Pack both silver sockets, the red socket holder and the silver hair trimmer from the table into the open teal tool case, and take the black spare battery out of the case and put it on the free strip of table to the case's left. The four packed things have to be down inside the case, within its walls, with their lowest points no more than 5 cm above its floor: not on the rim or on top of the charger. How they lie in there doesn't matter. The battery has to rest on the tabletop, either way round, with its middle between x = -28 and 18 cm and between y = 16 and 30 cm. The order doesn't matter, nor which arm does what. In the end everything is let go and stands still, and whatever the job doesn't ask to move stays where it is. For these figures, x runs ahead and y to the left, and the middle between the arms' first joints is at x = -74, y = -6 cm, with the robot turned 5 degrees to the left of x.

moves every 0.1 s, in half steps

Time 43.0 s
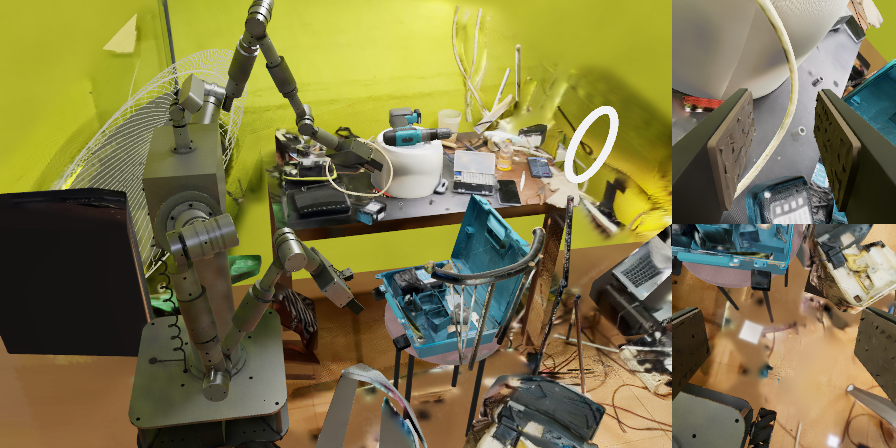C534 R510763551552582523540500408075e428778510 L533751704576561523556456430030e445619676

L441502520526522516500e473482502
L450502513520520513500e477484503
L458502508515514510500e482488501
L471502506511510508500e486492500
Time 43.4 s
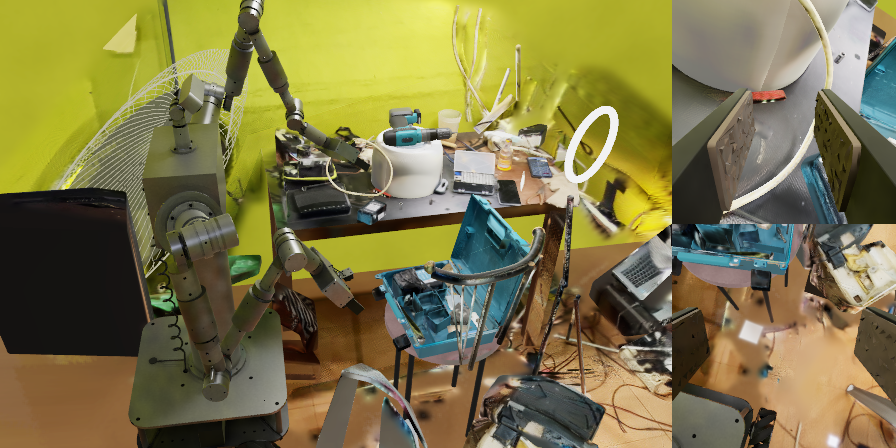C534 R510763551552582523540500408075e428778510 L523751707573565522550472418030e441616676

L483502504505506505500e492494501
L494500501e496498501
hold
hold
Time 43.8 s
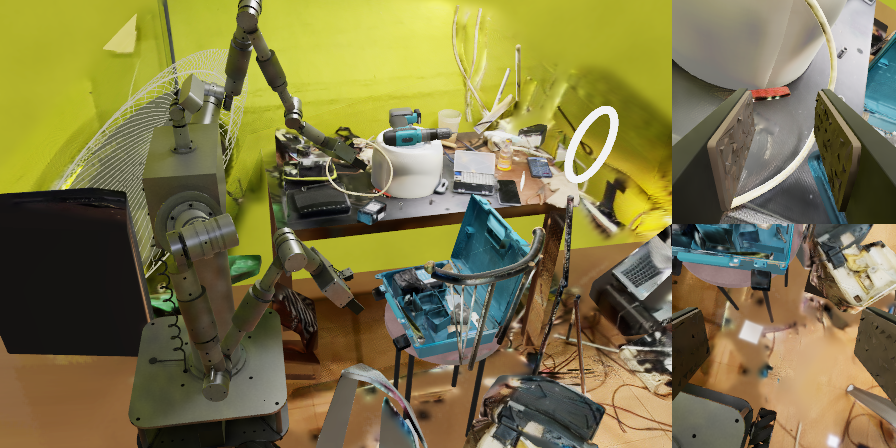C534 R510763551552582523540500408075e428778510 L522751707573565521548474417030e441616676

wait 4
L508504501504504499500e512506502
L531512506511516495500e543522508
L557526510515528492500e576542517
L567544512519538493500e601562526
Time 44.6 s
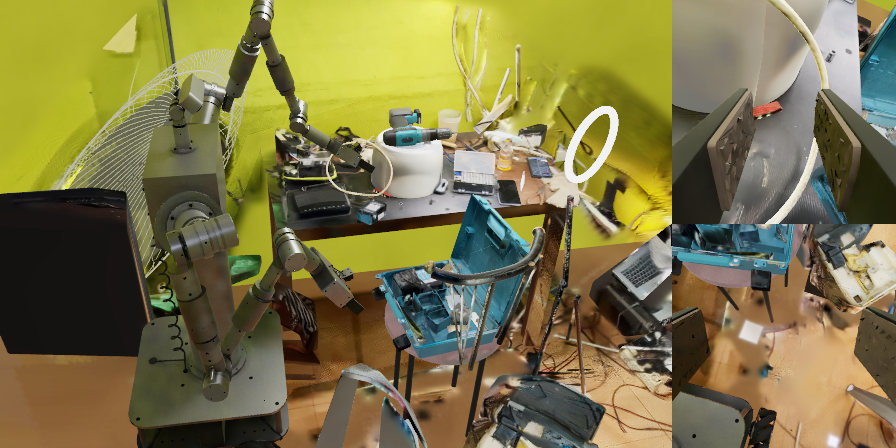C534 R510763551552582523540500408075e428778510 L530754708579560515533480408030e451621679

L561562511521544493500e612580534
L546574506519546493500e610590540
L526574504515542494500e593590541
L506566503510534497500e568576536
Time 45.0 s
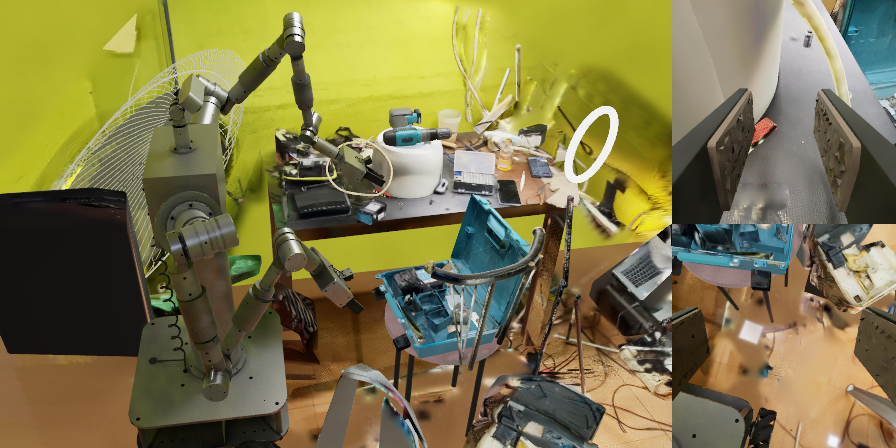C534 R510763551552582523540500408075e428778510 L539768709584554496500491400030e471638686

L495546503504520501500e541550522
L496518501502508500500e515518508
L498504502
hold
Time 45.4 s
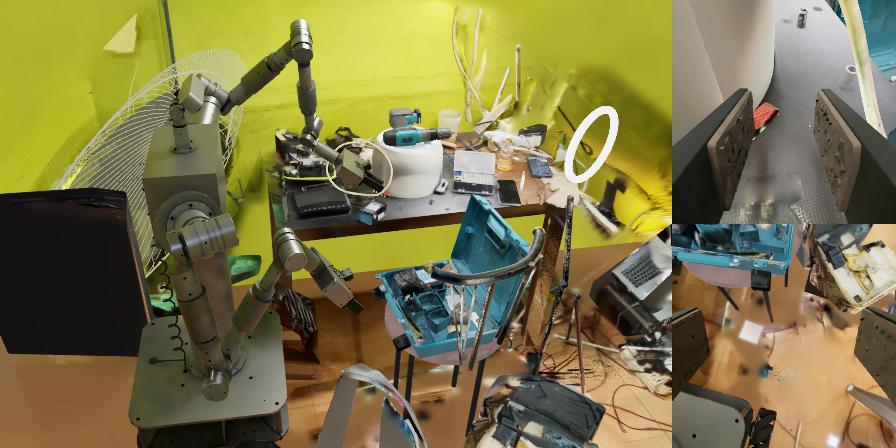C534 R510763551552582523540500408075e428778510 L539772709583555491494493400030e475643689

hold
hold
L510502503500500502483
L519506507500500502483
L521508507500500502481
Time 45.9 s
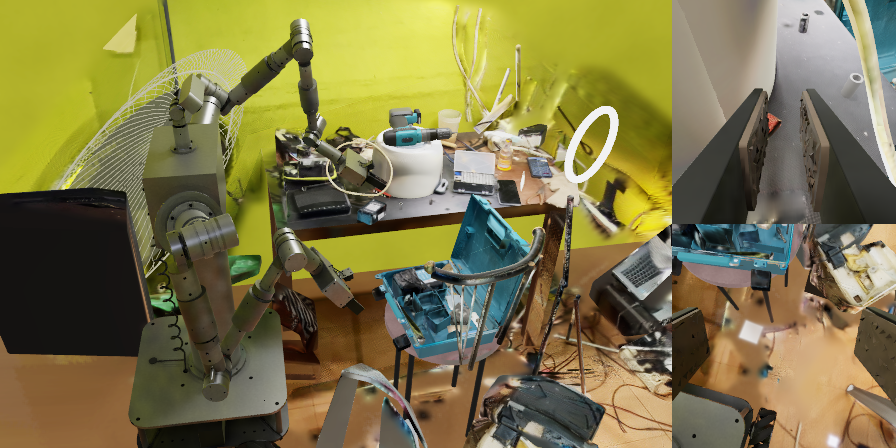C534 R510763552552582523540500408075e428778510 L542772710583555491494493400008e476643689

L521508507500500502485
L518514505e507518491
L514520502e510524487
L510522499
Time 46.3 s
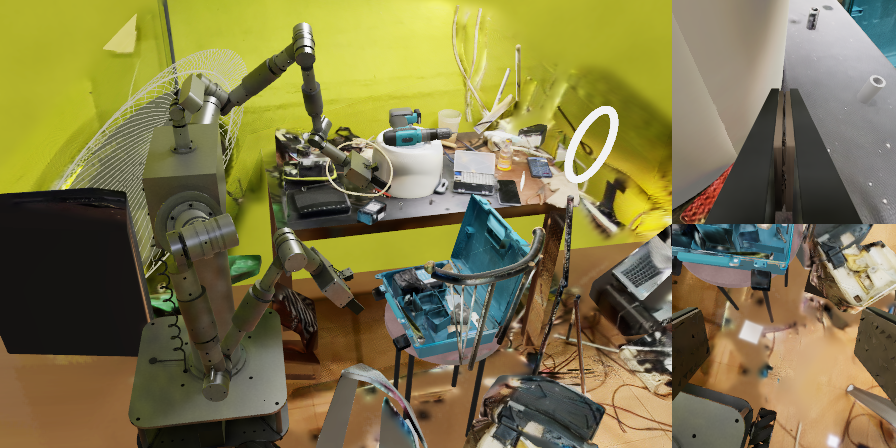C534 R510763552552582523540500408075e428778510 L546775711583556491494493400000e477646689

L510522499
L506518499
L500512500
L498510500
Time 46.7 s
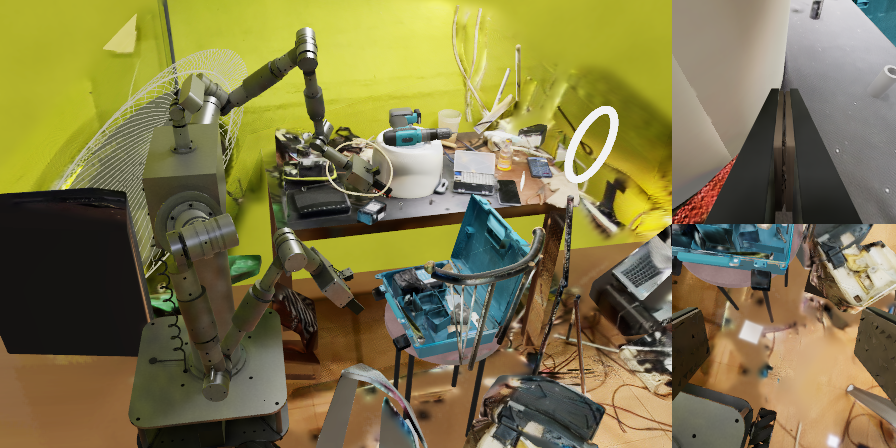C534 R510763552552582523540500408075e428778510 L546779711582556491494493400000e479650688

L500510500
L492506497
L485502494
L483500492
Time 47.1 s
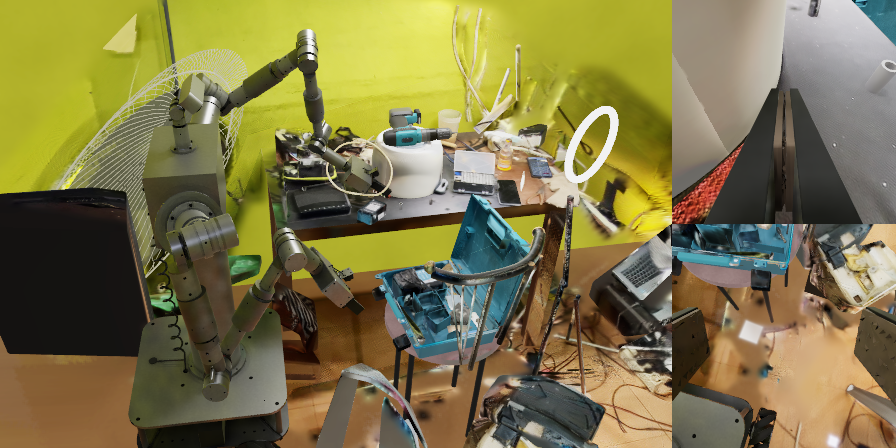C534 R510763552552582523540500408075e428778510 L545779710583555491494493400000e479651688

L483500492
L483500494
L483500494
L483500492
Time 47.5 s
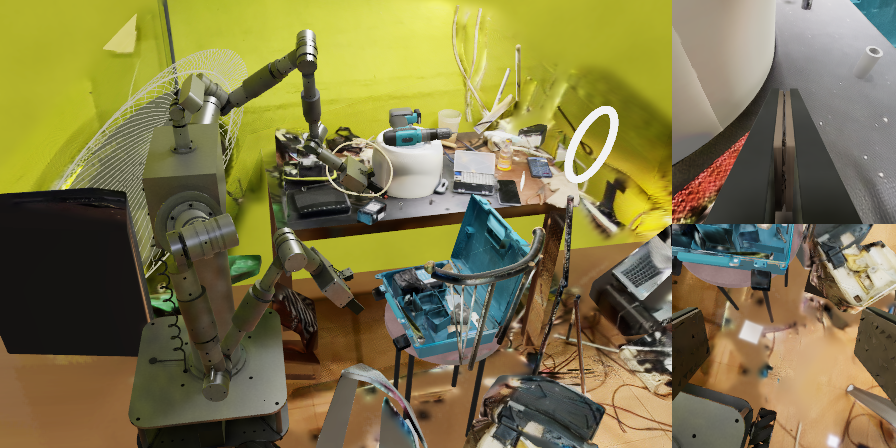C534 R510763552552582523540500408075e428778510 L542779709583555491494493400000e478651686

L483500492e495504479
L483500492e493506477
L483500492
L483500494
